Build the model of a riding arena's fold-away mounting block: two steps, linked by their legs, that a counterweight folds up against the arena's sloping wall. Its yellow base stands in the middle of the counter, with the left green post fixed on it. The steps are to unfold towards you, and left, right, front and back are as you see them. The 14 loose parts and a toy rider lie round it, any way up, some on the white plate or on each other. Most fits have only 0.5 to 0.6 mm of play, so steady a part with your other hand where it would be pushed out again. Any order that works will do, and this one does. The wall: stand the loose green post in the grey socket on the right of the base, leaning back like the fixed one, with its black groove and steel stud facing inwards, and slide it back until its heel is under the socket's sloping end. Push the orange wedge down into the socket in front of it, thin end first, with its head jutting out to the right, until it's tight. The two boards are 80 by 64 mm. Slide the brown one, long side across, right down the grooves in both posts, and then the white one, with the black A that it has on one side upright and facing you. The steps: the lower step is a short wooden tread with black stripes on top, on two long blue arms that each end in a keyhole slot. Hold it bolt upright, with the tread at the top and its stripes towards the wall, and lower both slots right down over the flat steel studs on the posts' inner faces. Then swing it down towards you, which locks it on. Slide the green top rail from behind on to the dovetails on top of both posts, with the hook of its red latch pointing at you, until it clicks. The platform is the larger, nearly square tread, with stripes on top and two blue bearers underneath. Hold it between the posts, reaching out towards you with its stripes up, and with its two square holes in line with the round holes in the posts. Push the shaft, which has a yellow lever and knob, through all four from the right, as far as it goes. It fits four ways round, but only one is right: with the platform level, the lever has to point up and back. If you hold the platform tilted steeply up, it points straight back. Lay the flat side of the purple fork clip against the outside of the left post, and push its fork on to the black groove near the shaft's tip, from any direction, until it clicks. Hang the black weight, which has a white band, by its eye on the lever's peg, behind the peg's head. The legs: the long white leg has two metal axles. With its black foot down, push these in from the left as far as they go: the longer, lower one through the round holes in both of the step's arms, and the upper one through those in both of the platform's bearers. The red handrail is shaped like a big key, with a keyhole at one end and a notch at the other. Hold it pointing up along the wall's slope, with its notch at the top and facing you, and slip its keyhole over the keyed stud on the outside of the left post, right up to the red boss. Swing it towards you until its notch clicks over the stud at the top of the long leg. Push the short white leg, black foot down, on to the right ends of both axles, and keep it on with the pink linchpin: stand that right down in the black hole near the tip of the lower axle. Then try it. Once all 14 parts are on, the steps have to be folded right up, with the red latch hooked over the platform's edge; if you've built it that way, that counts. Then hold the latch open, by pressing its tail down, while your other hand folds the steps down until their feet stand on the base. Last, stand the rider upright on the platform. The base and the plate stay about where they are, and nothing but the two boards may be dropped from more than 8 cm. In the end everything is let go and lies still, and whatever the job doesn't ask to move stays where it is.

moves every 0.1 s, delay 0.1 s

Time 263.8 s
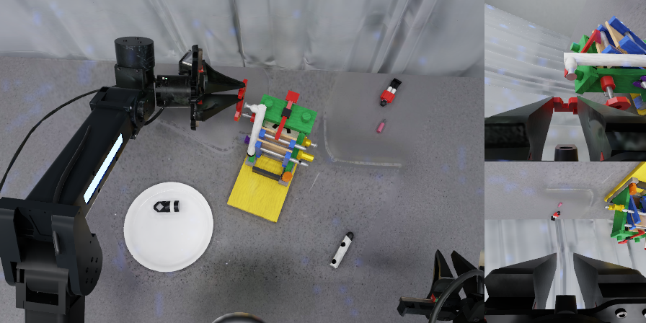C572 R570626259505560580400500506020 L502645330598516511489592462027

R501497501 L499498504502498500490
R501498501 L499498504502498501490
L500497504502498501490
L500497503
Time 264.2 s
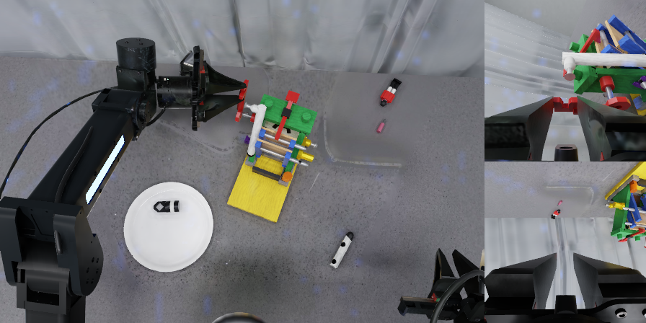C572 R570626259505559581400500506020 L502646330598517512489592462027

L500497502
hold
hold
hold
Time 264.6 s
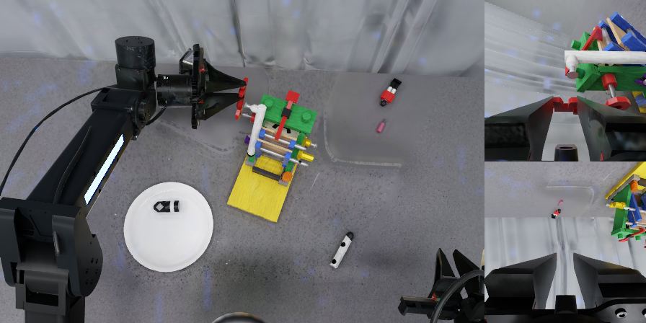C572 R570626259505559581400500506020 L502645331598517513489592463027

L501498500501500499490
L501497499
L502498498
L504500498
L505501498
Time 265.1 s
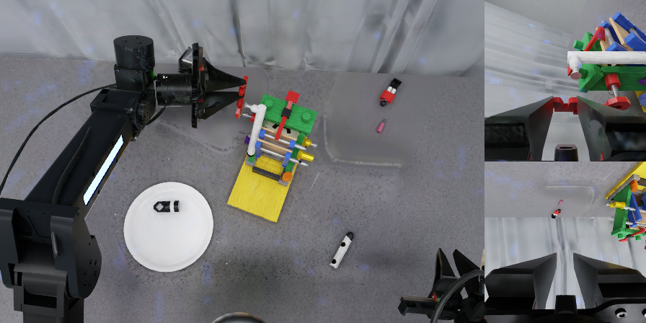C572 R570626259505559581400500506020 L502644331598516513490593465027

L506501497
L506501497
L505500498
L505500498
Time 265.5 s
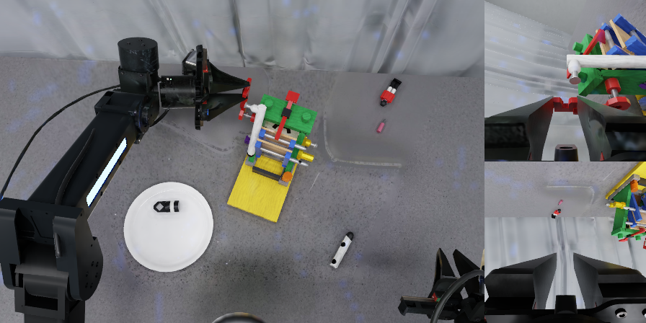C572 R570626259505559581400500506020 L504644330598516513490593464027

L506500498
L506500498
L505500498
L505500498
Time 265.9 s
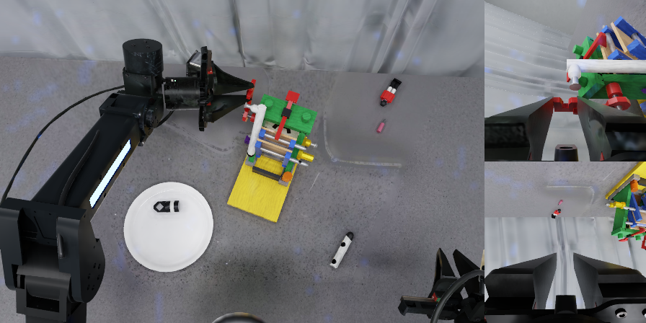C572 R570626259505559581400500506020 L506644329598516513490593464027

L505500498
L504500499
L502499499
hold
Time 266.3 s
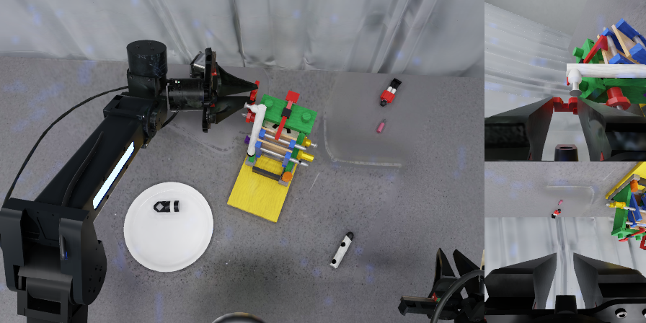C572 R570626259505559581400500506020 L507644329598516513490593464027

hold
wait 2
L500500499502501499490
L500500498504500499490
L499499495508500497490
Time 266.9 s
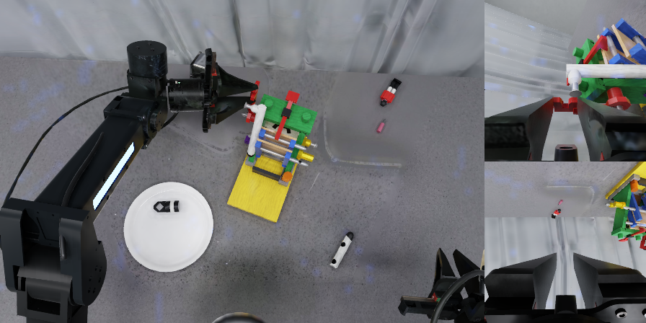C572 R570626259505559581400500506020 L507644328598515513490593466027

L498498494511500496490
L497498492514500494490
L497498491517501493490
L497498490518501493490
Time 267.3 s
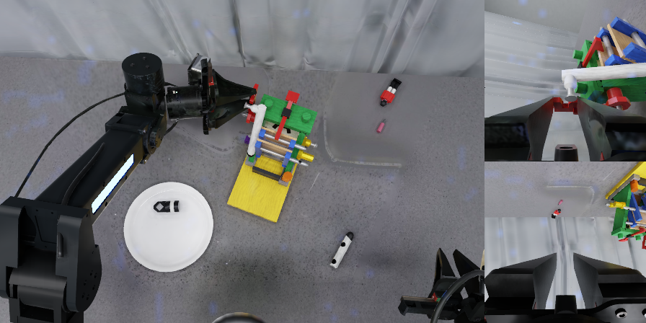C572 R570626259505559581400500506020 L506644326598507516496598482027

L496499490517501493490
L497499491516501493490
L497500491515501494490
L497500493513501495490
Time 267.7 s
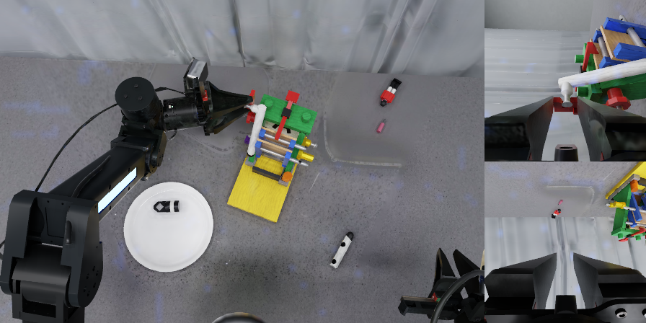C572 R570626259505559581400500506020 L505644323599496516503600501027

L498500494512501495490
L498500494510500496490
L499500495508500497490
L499500496506500498490
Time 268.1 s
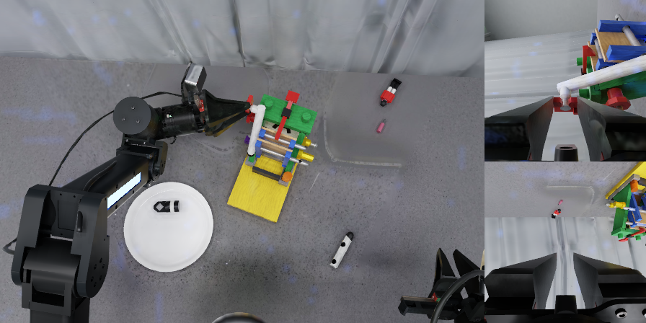C572 R570626259505559581400500506020 L504644321598490515508599513027

L499500496506501498490
L499500497505501498490
L499500497504501499490
L500499499501500500490
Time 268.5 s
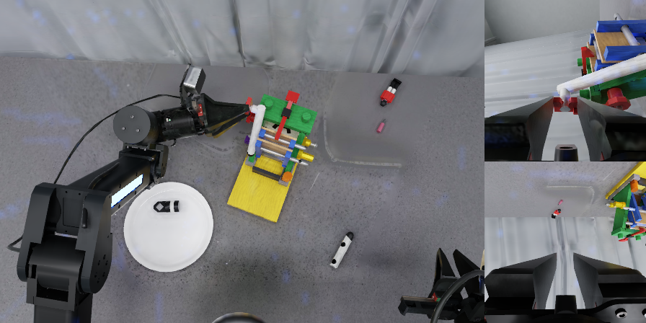C572 R570626259505559581400500506020 L504644320598488515510598517027

L501499500499500501490
hold
hold
hold
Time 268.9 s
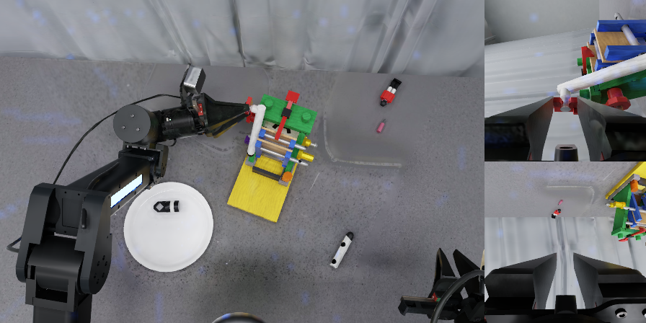C572 R570626259505559581400500506020 L504644320598489515509598516027

hold
L500500499501501500519
L500500500500501500519
L500499500500500500517
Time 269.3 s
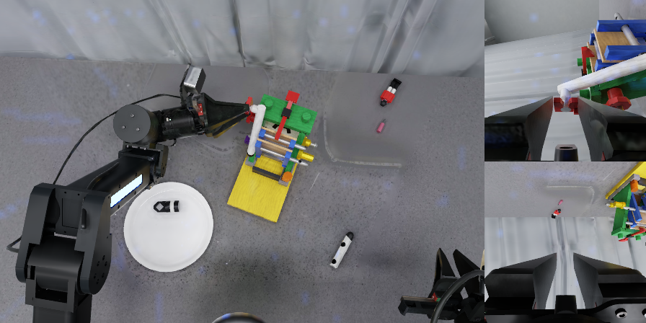C572 R570626259505559581400500506020 L504643320598488514509598517043

hold
L500502501
L500502502
L500502501
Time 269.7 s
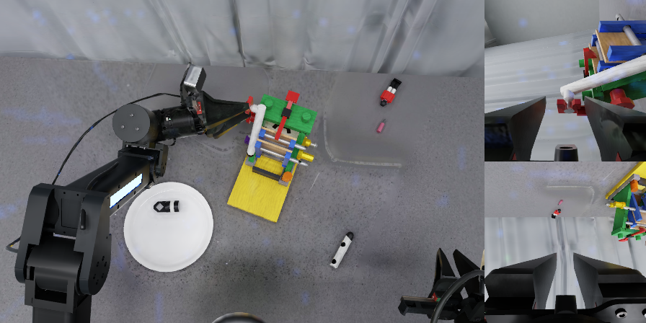C572 R570626259505559581400500506020 L504643320598489514509598517046

hold
hold
L493502500
L488502499
L486502498
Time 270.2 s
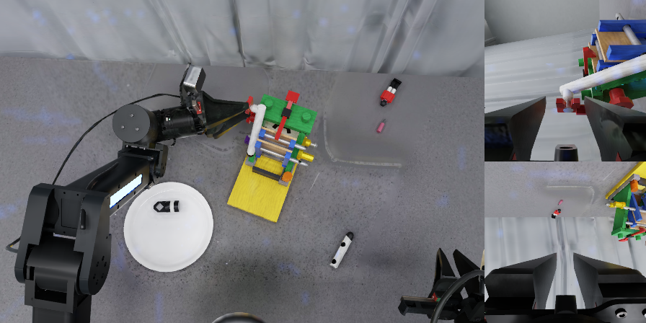C572 R570626259505559581400500506020 L502643320598488515509598517046

L487502498
L491502497
L492503496
L492503497
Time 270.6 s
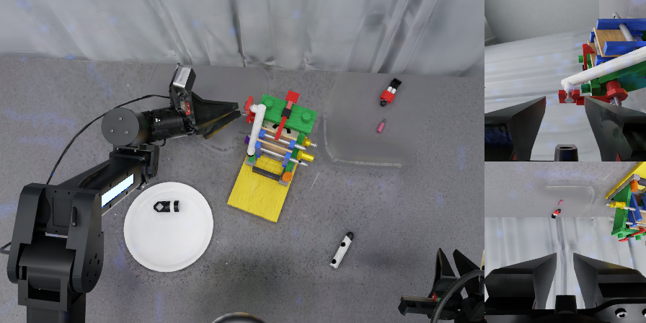C572 R570626259505559581400500506020 L499643320598488515509598517046

L491503497
L492504498
L495504498
L498503498
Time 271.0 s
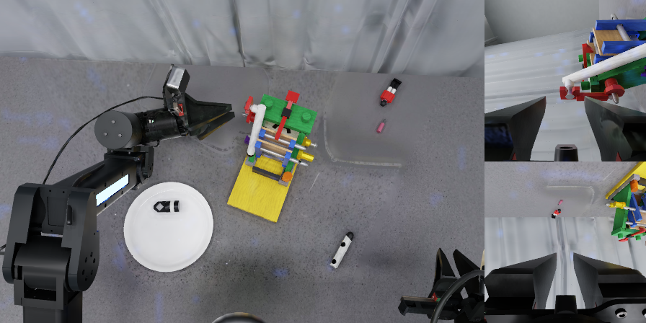C572 R570626259505559581400500506020 L496643319598488515509598517046

L499502498
L499503498
L499503498
L499503498
L499503499
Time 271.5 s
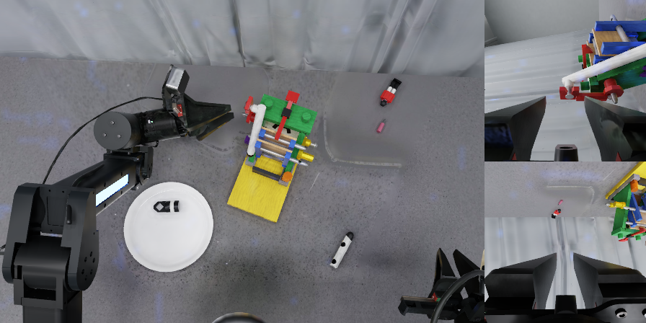C572 R570626259505559581400500506020 L496644319598488515509598517046

hold
hold
hold
hold
R499505502497495495520 L497488505502497500500
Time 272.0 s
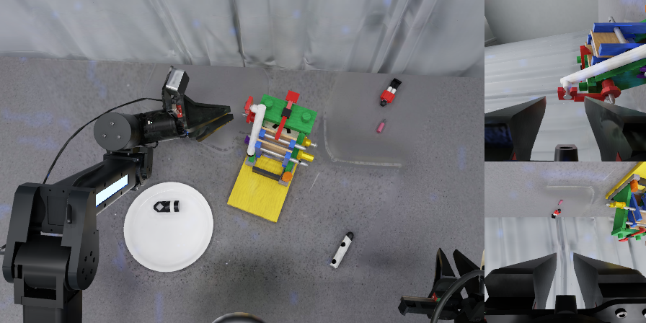C572 R570626259505559581400500506020 L496644319598488514509598516046

R497509504494490489520 L494476509503493500500
R495514507490484484512 L488460514506488500500
R493517508489480481500 L485450517508484500500
R492521509487475478500 L479445517509480502500
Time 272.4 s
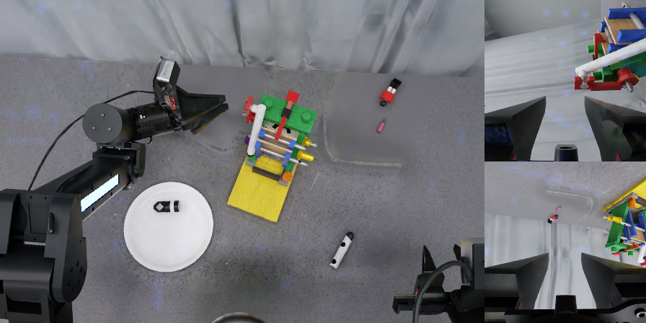C572 R569630261503566575402516489040 L492633322596488525507597522046

R491523509486471476500 L475443515509476504500
R491524509486468476500 L469443508510473508500
R490525508486467476500 L464445503510471512500
R489526507486466478500 L459454491509470517500
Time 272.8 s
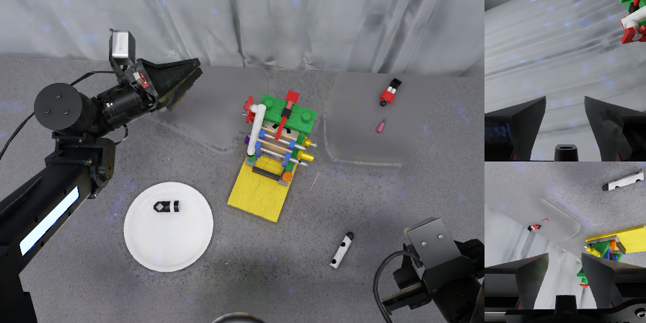C572 R565640264499578563421538451040 L481611325585492552490594532046

R489526506486465479500 L455462482508469521500
R489527504487464481500 L453476470505471525500
R488528502487463482500 L452485463503472528500
R487529501487462483500 L454499456500476530500
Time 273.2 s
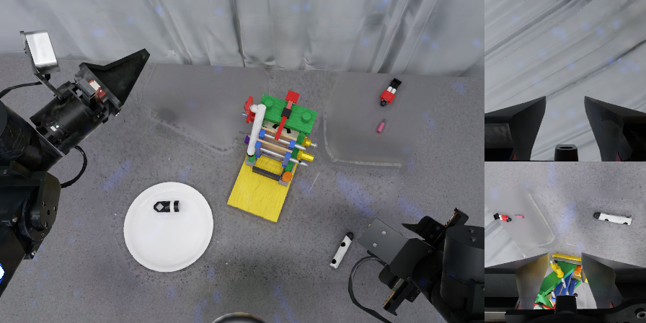C572 R561651266496589546466542416040 L462598312557511582448581526046

R487529500487462485500 L456507452498479530500
R488529498487462486500 L459516448496482530500
R488530497487461487500 L462520446495484529500
R488531494486460489500 L465523446494487529500
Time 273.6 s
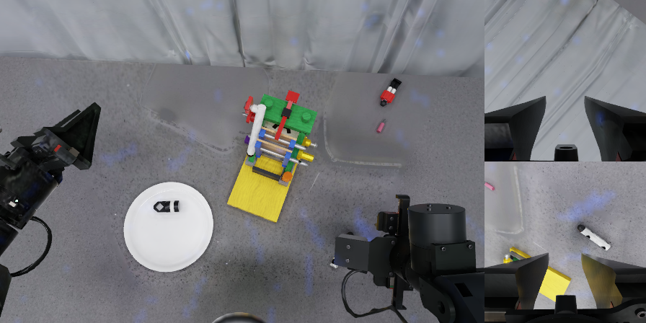C572 R558662266496595530516530406040 L448604292530531590419558507046

R488531493486460490500 L467526446492489528500
R488531490486460492500 L469528446491491527500
R488531488486460493500 L471529446490492526500
R489529487487463494500 L475528451490494524500
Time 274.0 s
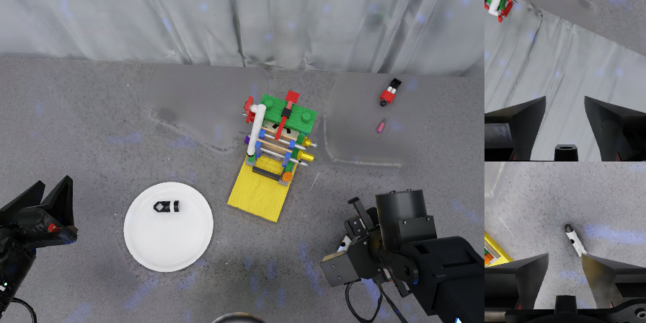C572 R554673264497599513560512421040 L438614271507548587405529492046

R490526486487466496500 L477526455490496522500
R493524487489472497500 L481523462491497518500
R495522487490477498500 L484520466493497515500
R496522489493486499500 L488515474495498512500
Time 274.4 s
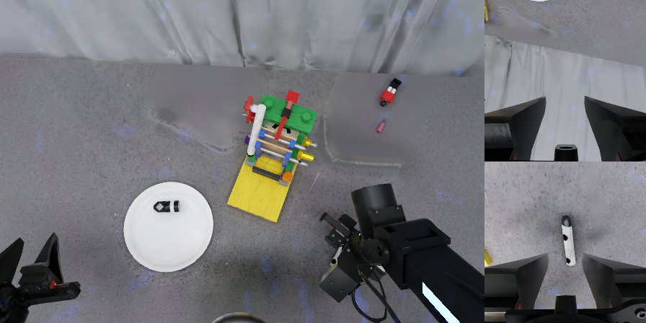C572 R552681262499600503581502442040 L432622259494557582401510487046

R498522492496493500500 L490511479495499510500
R499514493497497500500 L495504488498499506500
R499507493497498500500 L498500494500500503500
R499502492497499500500 L499498498
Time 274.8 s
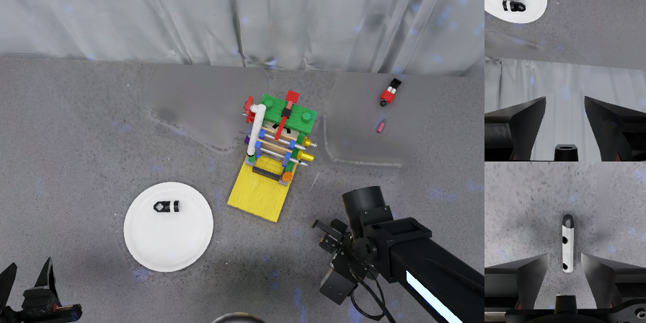C572 R552686262500600502584501446040 L430625254489560579401501485046

R499502492497499500500 L500497499
R500503491496499500500 L500497499
R500503491496499500500 L500497499
R500502492497499501500
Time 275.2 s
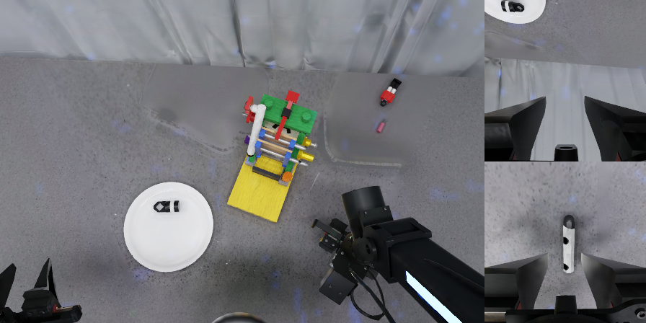C572 R552686262500600501585501447040 L430625253488560579401500485046

R499501495
R499500497
hold
hold
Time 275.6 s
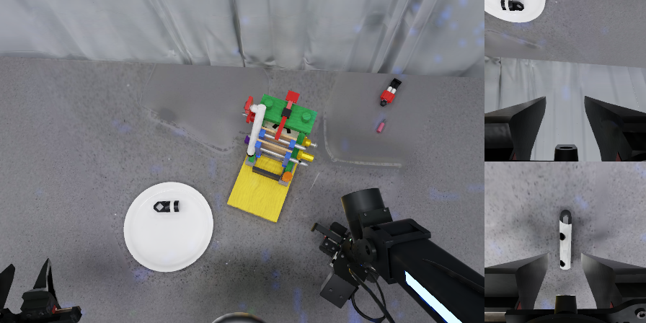C572 R552686260499600500585500447040 L430625253488559580401500485046

hold
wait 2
R500506500
R499510500
R499512501
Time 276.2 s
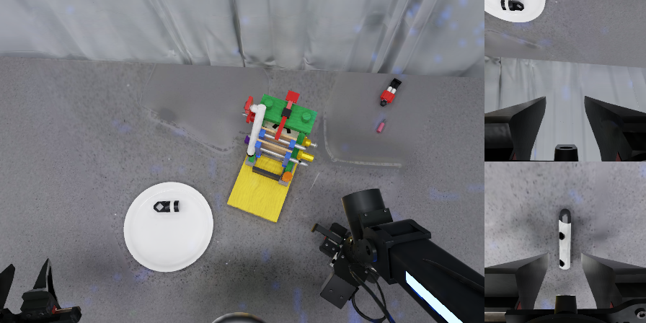C572 R552688260499600499585500447040 L430625253488559580401500485046

R499510503
R499507503
R499506502
R499507502
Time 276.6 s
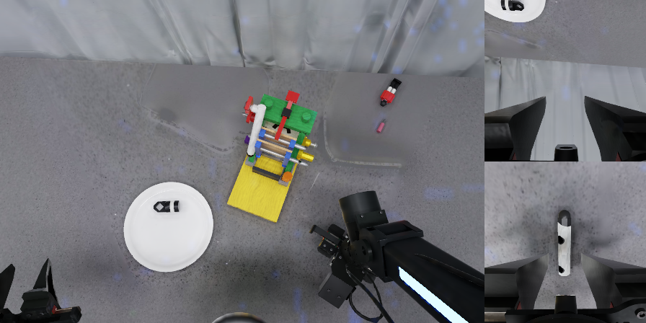C572 R552691260499600499585500447040 L430625253488559580401500485046

R499508502
R499506502
R499503502
hold
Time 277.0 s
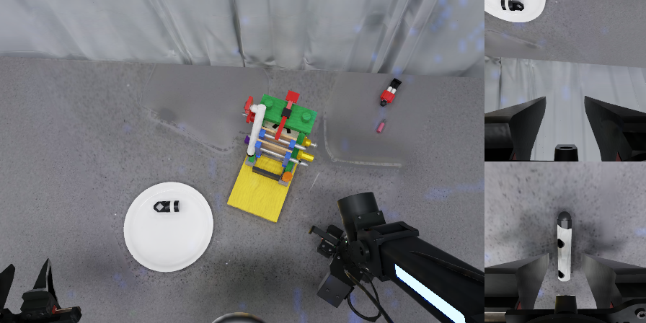C572 R552693260499600499585500447040 L430625253488559580401500485046

hold
hold
hold
R499500500500500499460
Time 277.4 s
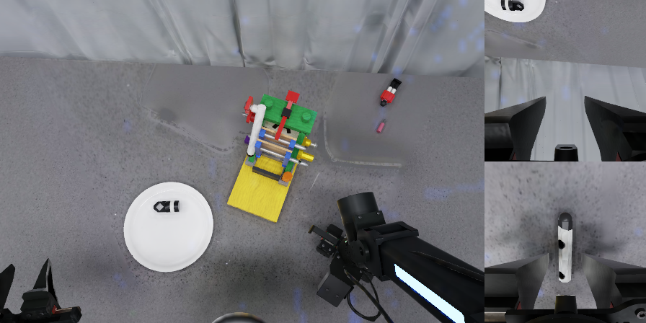C572 R552693260499600499585501447040 L430625253488559580401500485046

R500500500499500499460
R501500500500500499474
R502500499500501499486
R502500499500501499486
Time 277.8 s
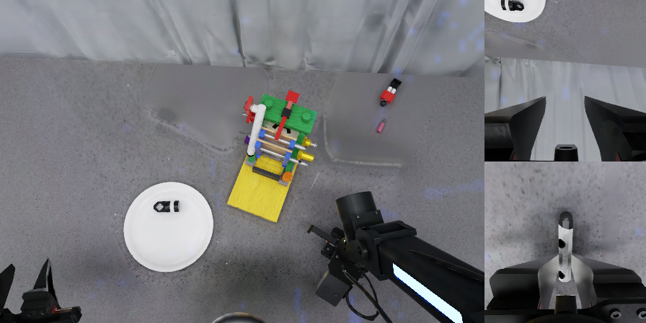C572 R551693260499600499585500447014 L430625253488559580401500485046

R501500500500500500486
hold
hold
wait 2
R500487501 L509496510498505498460
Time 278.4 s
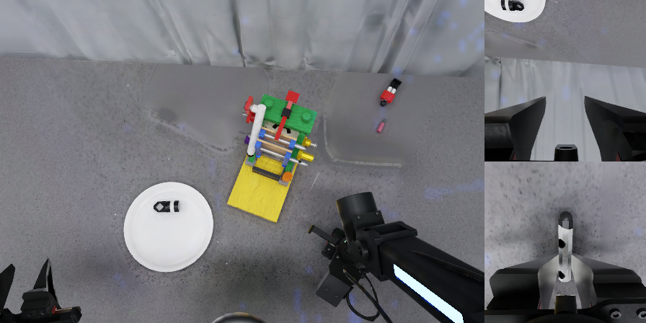C572 R552693260499600499585500447014 L430625254489560579401501486039

R500474501500501500490 L517492520496510495460
R497478508504510503490 L527487532494516492468
R495489514506519505490 L533486538494519491488
R492501524510529509490 L540490545493522489500
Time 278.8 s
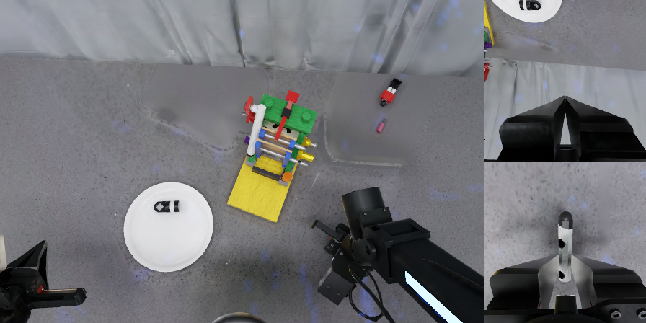C572 R551686263497600504579504439014 L438622264507566575400509501000

R489505531514535512490 L544493549493524487500
R489505535515538515490 L546498551493524486500
R488502536515538518490 L547502551493524485500
R489498537515538520490 L547509549493524485500
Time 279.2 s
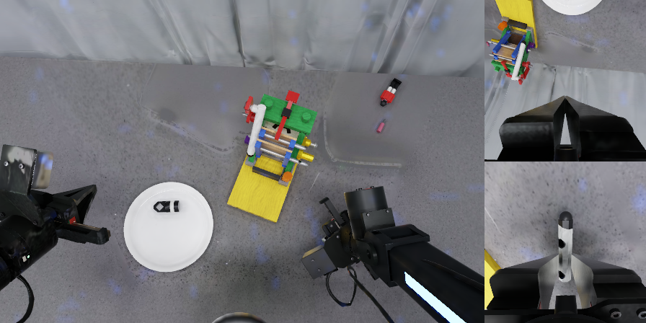C572 R548688273488597523544526414014 L453622284539569560408528527000

R489496536515537522490 L548515547493523484500
R489492536514536525490 L548523543492522483500
R489490535513534527490 L548527540492521483500
R490486533512533529490 L547534535492521482500
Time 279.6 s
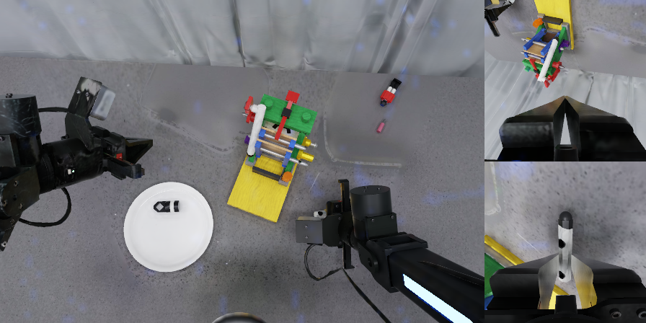C572 R544688284477587544494544410014 L470630302567563539426549546000

R491483532512532530490 L545539530492520481500
R491479530511530532490 L543545523492519481500
R492476528511529534490 L541548519492518481500
R492473525510526536490 L537547512492515482500
